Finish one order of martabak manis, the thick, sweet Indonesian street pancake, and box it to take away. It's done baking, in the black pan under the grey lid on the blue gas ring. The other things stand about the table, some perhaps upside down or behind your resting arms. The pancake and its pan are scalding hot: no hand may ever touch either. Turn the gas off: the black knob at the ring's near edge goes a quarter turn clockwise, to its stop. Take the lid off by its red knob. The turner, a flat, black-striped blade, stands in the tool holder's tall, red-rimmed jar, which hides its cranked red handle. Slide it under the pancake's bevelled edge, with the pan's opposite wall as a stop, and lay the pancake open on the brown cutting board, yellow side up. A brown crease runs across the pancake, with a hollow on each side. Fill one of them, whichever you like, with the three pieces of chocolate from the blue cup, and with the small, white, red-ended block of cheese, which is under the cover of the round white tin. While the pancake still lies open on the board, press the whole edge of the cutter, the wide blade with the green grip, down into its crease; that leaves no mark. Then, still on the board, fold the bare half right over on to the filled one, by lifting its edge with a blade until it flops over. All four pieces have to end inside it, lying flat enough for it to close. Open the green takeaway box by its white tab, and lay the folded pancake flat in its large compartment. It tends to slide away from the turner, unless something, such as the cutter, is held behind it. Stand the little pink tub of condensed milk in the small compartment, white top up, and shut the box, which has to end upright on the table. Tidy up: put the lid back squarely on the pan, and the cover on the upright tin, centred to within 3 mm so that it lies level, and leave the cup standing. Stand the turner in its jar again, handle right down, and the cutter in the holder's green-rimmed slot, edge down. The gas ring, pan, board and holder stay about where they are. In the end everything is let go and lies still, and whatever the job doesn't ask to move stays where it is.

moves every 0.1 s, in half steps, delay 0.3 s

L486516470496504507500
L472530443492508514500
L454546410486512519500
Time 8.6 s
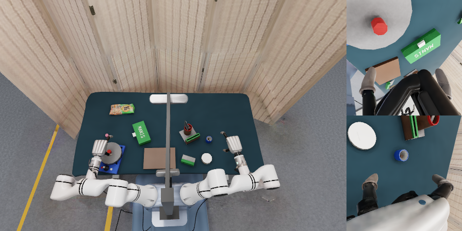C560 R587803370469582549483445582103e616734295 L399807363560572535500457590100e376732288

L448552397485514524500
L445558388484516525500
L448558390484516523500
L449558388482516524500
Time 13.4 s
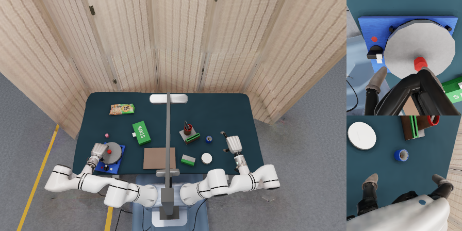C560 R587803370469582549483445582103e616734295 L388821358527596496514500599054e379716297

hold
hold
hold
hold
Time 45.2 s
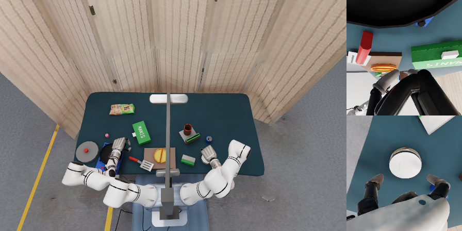C560 R564833354525596515446501584086e593745335 L424830378576561521476496597013e383742308

L502528546499490494500
L508508514
L504502500
hold
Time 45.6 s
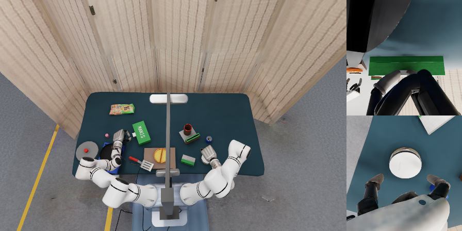C560 R564833354525596515446501584086e593745335 L422839395577555532462500592011e390751315

hold
L505512503
L511528505
L525528509
L536522511
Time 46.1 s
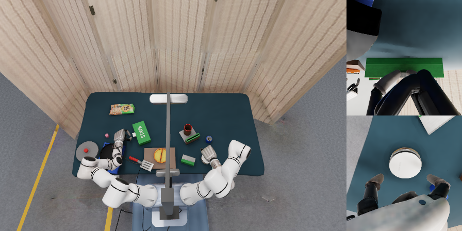C560 R564833354525596515446501584086e593745335 L422840395577555532461500592011e392753316

L533504511
L526488511
L515466509500500504500
L512452507497500508500
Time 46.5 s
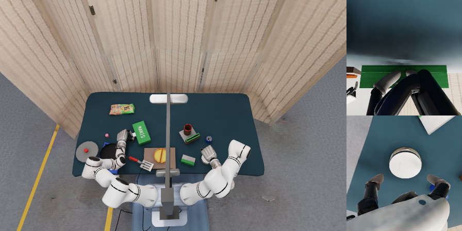C560 R564833354525596515446501584086e593745335 L427844397577555532462500592011e395756318

L516436512496500510500
L525432516495500511500
L540428523497498512500
L551430527496498514500
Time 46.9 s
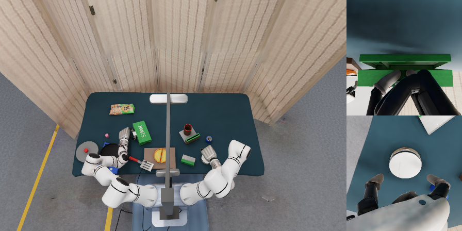C560 R564833354525596515446501584086e593745335 L431837398574560530462500593010e396751323

L561442531495500511500
L564454530496500510500
L548472521497500508500
L555484522497500508500
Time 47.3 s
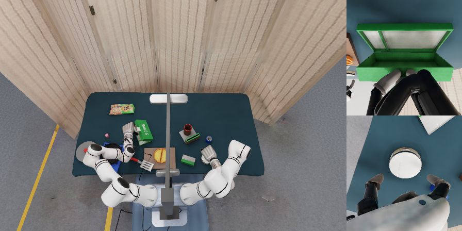C560 R564833354525596515446501584086e593745335 L440824403568568528462500593010e401742331

L560492525495498511500
L560490521497500508500
L557500519496502507500
L551510520495500508500
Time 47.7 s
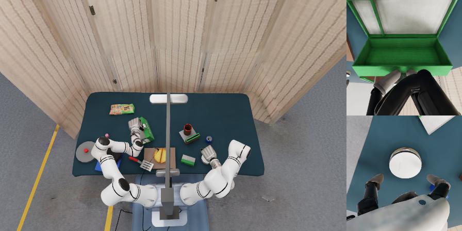C560 R564833354525596515446501584086e593745335 L451820408562574526461500592010e412739339

L549508516497500505500
L540512511497500505500
L531512510497500505500
L526508504
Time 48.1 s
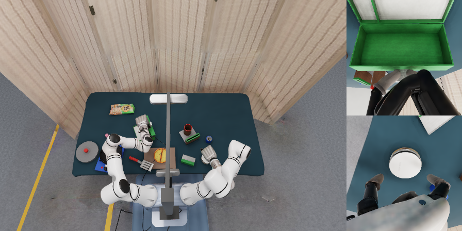C560 R564833354525596515446501584086e593745335 L460821412558578524462500592010e424740343

L494490494
L467472484
L468476492
L484490499
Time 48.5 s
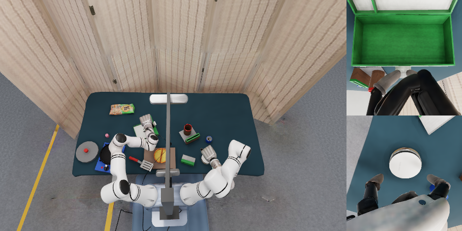C560 R564833354525596515446501584086e593745335 L464822412556580522463501593010e428740344

hold
hold
hold
hold
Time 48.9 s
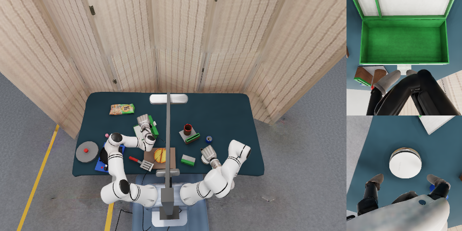C560 R564833354525596515446501584086e593745335 L460819411556580523462500592010e424738344

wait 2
L467508496496502514500
L433516491493506526500
L398524486491506537509
L378526483488508542509
L371528484486508545511
L371526484489508545510
